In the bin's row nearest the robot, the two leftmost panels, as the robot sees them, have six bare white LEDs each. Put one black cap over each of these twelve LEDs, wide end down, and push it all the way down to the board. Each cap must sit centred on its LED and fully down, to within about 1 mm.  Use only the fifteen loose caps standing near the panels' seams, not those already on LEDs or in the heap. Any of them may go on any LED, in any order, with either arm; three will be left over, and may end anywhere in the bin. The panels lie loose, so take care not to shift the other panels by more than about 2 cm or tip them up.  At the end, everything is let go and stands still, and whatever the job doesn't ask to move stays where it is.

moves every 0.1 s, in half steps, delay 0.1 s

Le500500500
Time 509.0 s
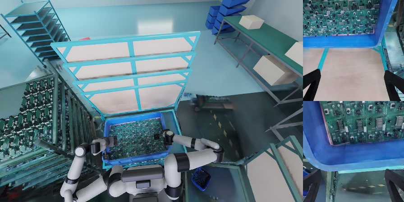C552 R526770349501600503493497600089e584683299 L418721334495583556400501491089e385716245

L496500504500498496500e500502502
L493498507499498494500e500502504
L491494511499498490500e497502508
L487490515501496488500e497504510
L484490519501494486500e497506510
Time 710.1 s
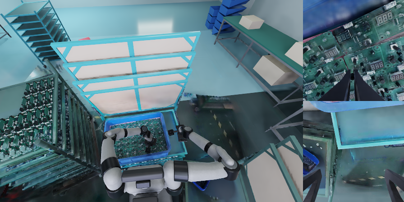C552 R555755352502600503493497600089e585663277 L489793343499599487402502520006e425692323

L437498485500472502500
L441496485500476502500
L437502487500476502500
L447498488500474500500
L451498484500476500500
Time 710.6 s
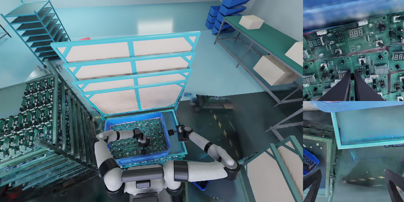C552 R555755352502600503493497600089e585663277 L477793340501599487400501500006e415688317

L457512490500478502500
L475516492500482500500
L485514493498486500500
L495516490496494500500
L496518496
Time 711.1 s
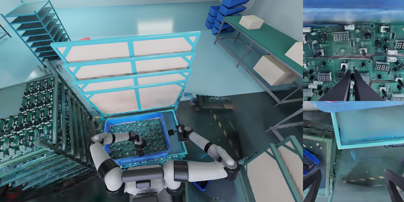C552 R555755352502600503493497600089e585663277 L470796339502599488401500485006e409687314

L496518498
L498514498
L498514498
L498514498
L496514498
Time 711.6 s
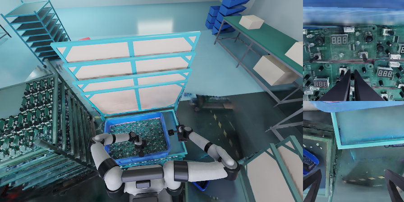C552 R555755352502600503493497600089e585663277 L470799338503599487401500484006e409690314

L496512498
L498508498
L498506498
L498504498
L496502498
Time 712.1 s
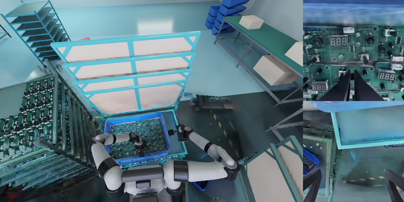C552 R555755352502600503493497600089e585663277 L470800338503599487401500484006e410691314

L496502500
L496502498
L496502498
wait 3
L500504500
L500508498
L498510500
L500510500
L500508500
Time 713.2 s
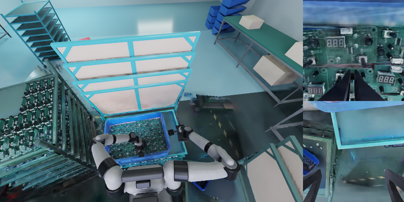C552 R555755352502600503493497600089e585663277 L469802338502599487401500484006e410692314

L502506498
L502504500
L500504500
L500500500
hold
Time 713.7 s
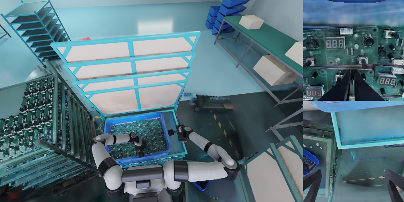C552 R555755352502600503493497600089e585663277 L469803338502599487401500484006e410692315

hold
hold
L500500500500500500514
L500500500500500500506
hold
hold
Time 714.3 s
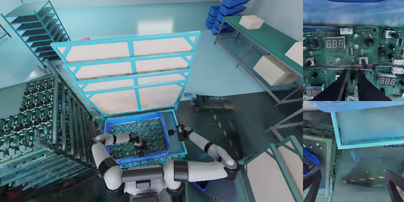C552 R555755352502600503493497600089e585663277 L469803338502599487401500484013e410692315

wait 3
L500488500
L500474500
L500472502494496499500
L496476506490492499500
L494488505478488496500
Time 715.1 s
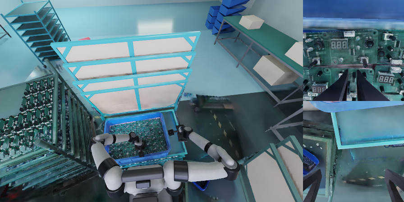C552 R555755352502600503493497600089e585663277 L470800337504599484402501483012e410691314

L496494506470482494500
L498500504466480493500
L504500496465482489500
L504500500465482487500
L500502500465482487500
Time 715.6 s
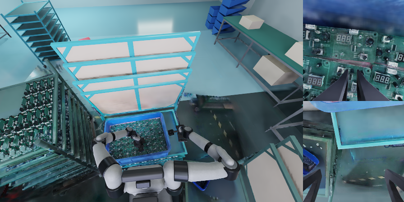C552 R555755352502600503493497600089e585663277 L469798339515591461406501467012e410696316

L502508496475488492500
L506510495484496495500
L506504495492500495500
L508500499
L502500500
